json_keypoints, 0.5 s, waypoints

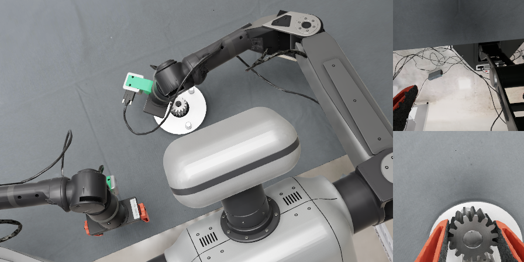R 385 49 68, 17 19 -97, 76 -66 0, 42. L 129 229 166, -29 -4 -96, -11 -99 7, 97. Camera 67 83 1316, 16 -7 -98, -40 -92 0
{"right": {"points": [365.4, 25.9, 184.0, 362.1, 69.2, 67.9, 408.8, 28.7, 68.0]}, "left": {"points": [163.1, 233.7, 280.9, 122.1, 171.2, 170.2, 134.9, 287.6, 162.0]}}

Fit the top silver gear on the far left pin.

{"right": {"points": [364.5, 26.8, 175.2, 365.9, 65.6, 59.2, 402.1, 34.7, 59.1]}, "left": {"points": [163.1, 233.6, 280.9, 122.1, 171.1, 170.2, 134.9, 287.5, 162.0]}}
